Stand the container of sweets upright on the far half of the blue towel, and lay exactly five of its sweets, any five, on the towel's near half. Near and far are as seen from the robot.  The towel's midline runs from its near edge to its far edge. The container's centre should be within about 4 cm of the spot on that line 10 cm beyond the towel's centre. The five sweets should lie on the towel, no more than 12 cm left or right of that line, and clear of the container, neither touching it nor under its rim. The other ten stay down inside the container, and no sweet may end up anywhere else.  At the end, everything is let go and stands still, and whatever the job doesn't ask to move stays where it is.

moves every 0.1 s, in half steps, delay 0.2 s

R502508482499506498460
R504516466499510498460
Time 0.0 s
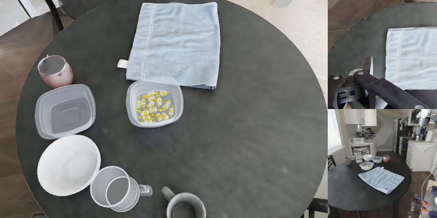C564 R478565483500600491600499491088e525505599

R509530432498520497463
R516542404498528494473
R522556372496538491483
R522568350498544489493
R520572337498550489500
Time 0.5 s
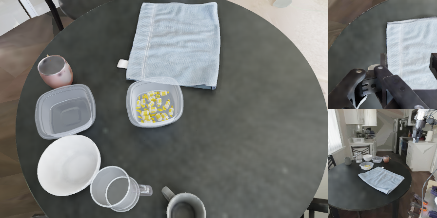C564 R480570473501599489598497480048e524501591

R518572329500552488500
R516570323500554488500
R515570321498554489500
R516570318498554489500
R516572318497554488500
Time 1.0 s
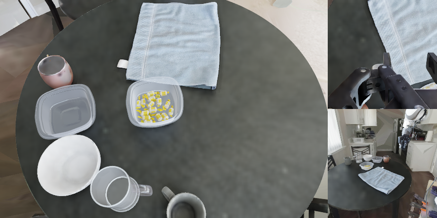C564 R485584445503599485587490451048e520494566

R517572317497552488500
R515572317497552488500
R516572315497554488500
R517572313497554488500
R517572313495554489500
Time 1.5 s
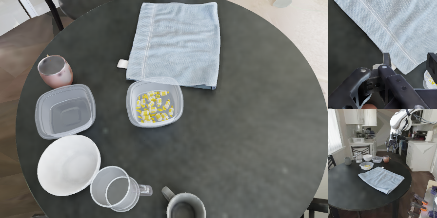C564 R488598415505598482565483426048e518495535

R519574312495554489500
R517574313495552489500
R517574313495552489500
R516566325495548489500
R514560338493544490500
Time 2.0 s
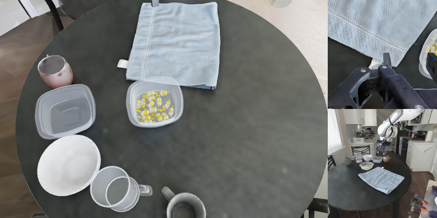C564 R492612385504598478537478410048e518507509

R511546366495536492500
R508534390496528493500
R502516425497520495500
R501504454498512497500
R500496474501506497500
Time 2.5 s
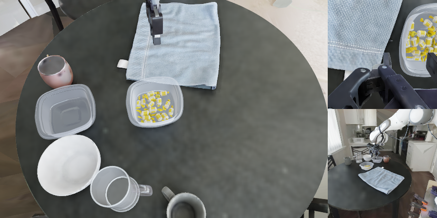C564 R495623364503597475517474405048e519521492

R501490487
R502490492
R502492496
R503496498
hold
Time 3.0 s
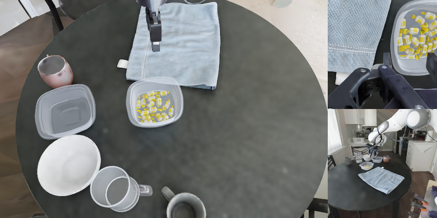C564 R494622361503596474514474405048e519525490

hold
hold
hold
hold
hold
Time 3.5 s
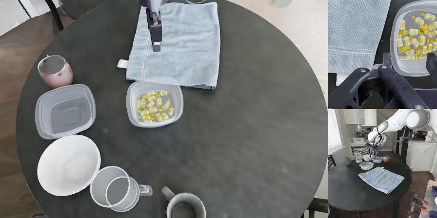C564 R495622361503597475514475404048e519526489

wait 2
R498514497
R496528493500502500500
R491558487
R486580478498504501500
R481604467
R477618458494506502500
R480614454494504502500
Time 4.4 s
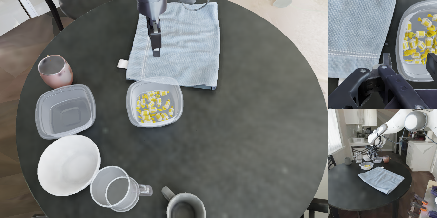C564 R494632361504597477512477404048e519531486

R484604453493504500500
R491578456493502500500
R494558461492502498500
R496542464492502498500
R498534468492502498500
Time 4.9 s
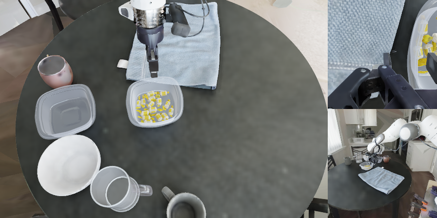C564 R492651357502597478511478403048e518543479

R497522473492502498500
R496512476492500498500
R497506481492500498460
R496502483493500500460
R496500486494500499460
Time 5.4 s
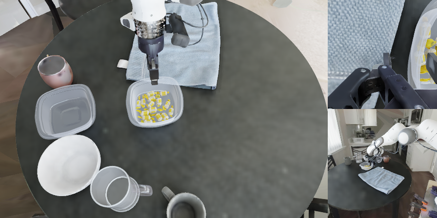C564 R492655354502597477511477403045e517549477

R497500488494502499465
R496500491494500499475
R496502493497500499483
R498502497498500501483
R500502500498500501483
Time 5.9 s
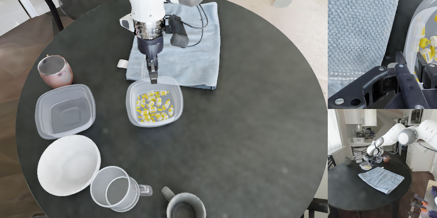C564 R492655353503597475510475404017e516550477

R500488500
R499474503
R500452504
R500430504
R500422507
